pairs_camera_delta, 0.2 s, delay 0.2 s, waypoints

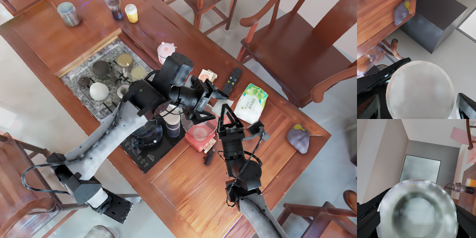R 138 -27 621, -18 -98 9, 11 7 99, 63. L 114 -37 614, 87 19 45, 43 -75 -51, 71. Camera 896, 0 -34 -94

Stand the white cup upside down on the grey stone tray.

R: rotation rx=-0.1 ry=+0.2 rz=-0.2 grip=-14 | L: position x=+6 y=-4 z=+10 rotation rx=+0.1 ry=-0.4 rz=-0.3 grip=-3
